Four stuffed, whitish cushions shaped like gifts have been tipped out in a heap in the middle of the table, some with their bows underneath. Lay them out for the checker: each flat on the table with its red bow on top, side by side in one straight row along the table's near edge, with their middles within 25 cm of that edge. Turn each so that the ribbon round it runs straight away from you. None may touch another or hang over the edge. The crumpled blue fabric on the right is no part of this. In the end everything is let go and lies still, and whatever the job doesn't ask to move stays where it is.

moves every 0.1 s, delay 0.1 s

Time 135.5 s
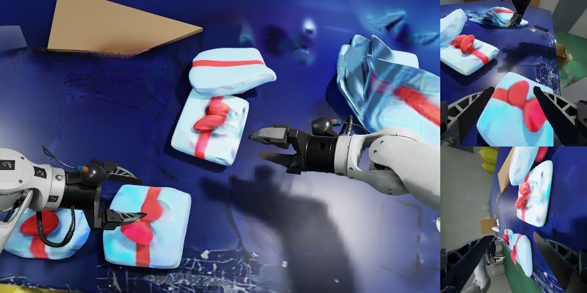C567 R513663324414542530540591487082e597583251 L454673296574566510528484405080e383633213

R516513552501522500500 L506473540
R513517552501521500500 L505479530
R509517554501519501500 L503485522e494490527
R504517549501516501500e486526519 L501493511e492488516
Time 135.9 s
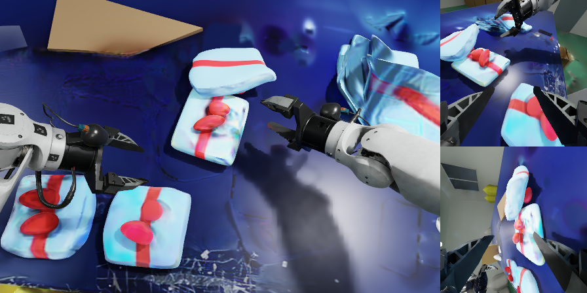C567 R520668347429541557533591476082e595589256 L455663310574566511527485405080e381632229

R500516545502513500500e486531516 L498499504
R498513533501509501500
R495510523500505501500
R497506512 Le496494503
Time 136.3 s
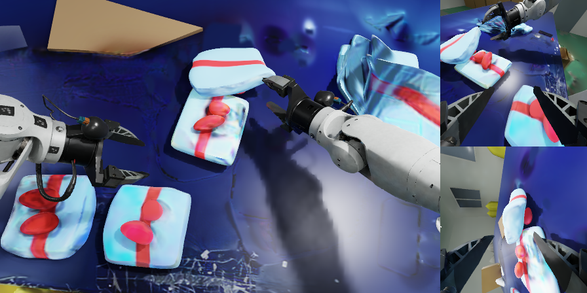C567 R521673364440539570527592472082e589597262 L456662312574567511527485405081e379630232

R496503503e498509499 Le496494503
R496502500e500508497
hold
R501502500
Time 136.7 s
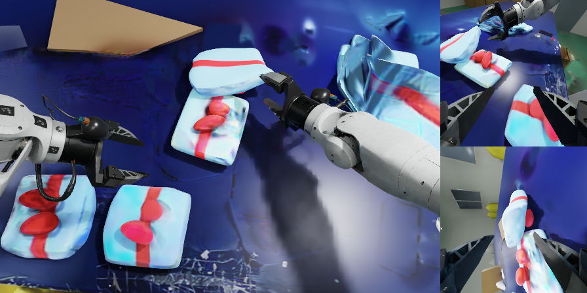C567 R520674366440539570527592472082e588600263 L455662312574567511527485405081e378629232

R501502500
hold
hold
hold
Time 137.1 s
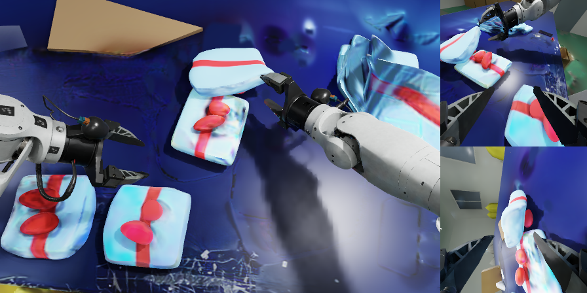C567 R520675366440539570527592472082e588600263 L455662312574567511527485405081e378628232

hold
R493505507500502500500
R486509514500504501500
R476512520
R476514524e477528513
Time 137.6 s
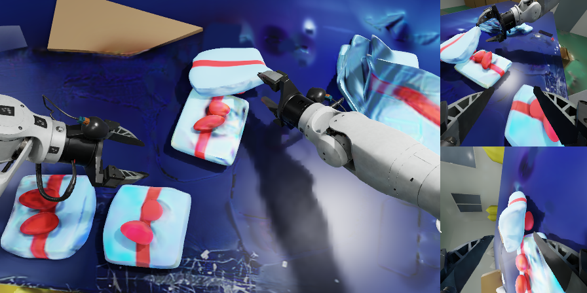C567 R517677370443539572525592471082e585603265 L455662312574567511527485405081e378628232

R480512522e479529508
R484510519
R489505510500500500460
R493501503500500500460
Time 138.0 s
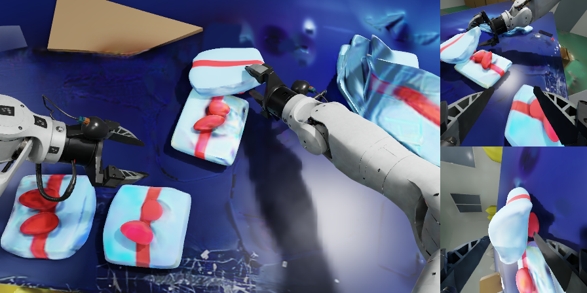C567 R511681378443539572525592471075e577611269 L455662312574567511527485405081e378628232

R497501501500500500460e499510495
R497501500500500500460e500512494
R498501499499500501460
R500501499499500500460
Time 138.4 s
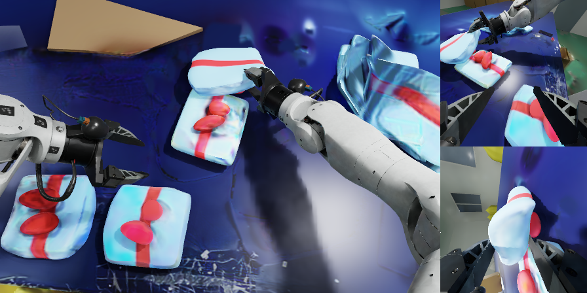C567 R509681378443538573525592471054e576614269 L455662312574567511527485405081e378628232

R500492499
R500484499
R501478501e509502490
R501475504e508503490
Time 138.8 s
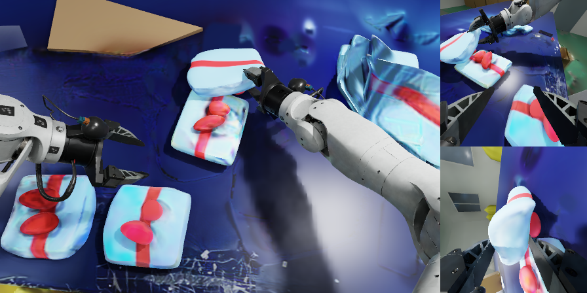C567 R509679377443540572527592470054e578613268 L455662312574567511527485405081e378628232

R501485502
R501494501
R502498501
R502498501
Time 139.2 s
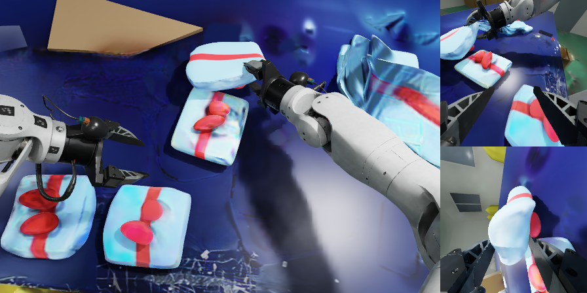C567 R509674378443539572526592470054e579613266 L455662312574567511527485405081e378628232

R502498501
R502498501
hold
hold
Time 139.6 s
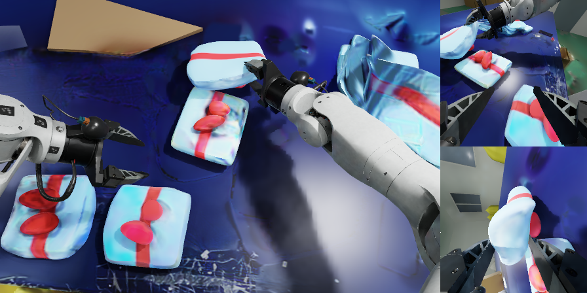C567 R509674378443539572526592470054e580613266 L455662312574567511527485405081e378628232

hold
hold
R502492494502498497490
R505484488505497494490
R510469479509494489490
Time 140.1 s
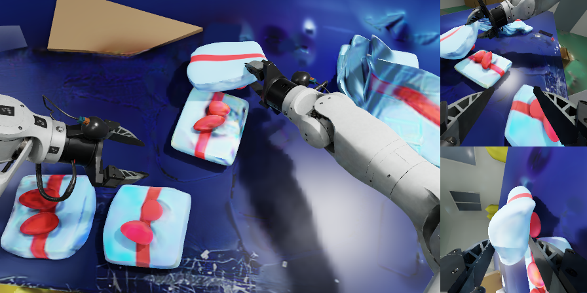C567 R510672376443539572529592473054e582611264 L455662312574567511527485405081e378628232

R512459470512490484490
R515454465516488481490
R515455461517487479490e529477460
R516462457518486477490e525480455
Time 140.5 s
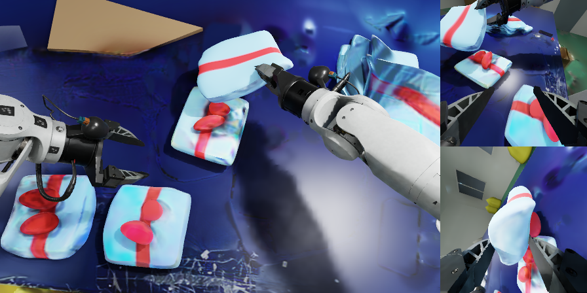C567 R517657363442539571554584497054e594602253 L455662312574567511527485405081e378628232

R517464456519485477490
R518479453520484476490
R520490452522484474490
R522502450521484474490
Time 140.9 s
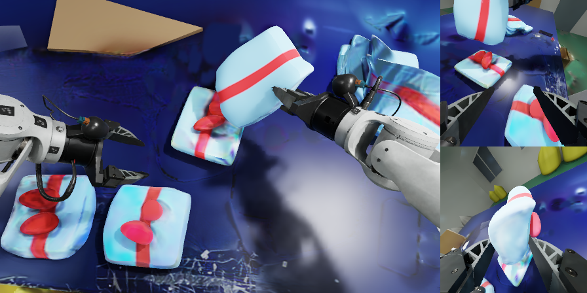C567 R526646345440539570576554535054e603593234 L455662312574567511527485405081e378628232

R522504451521484474490
R524508451521484474490
R523508451521484474490
R525510452521485474490
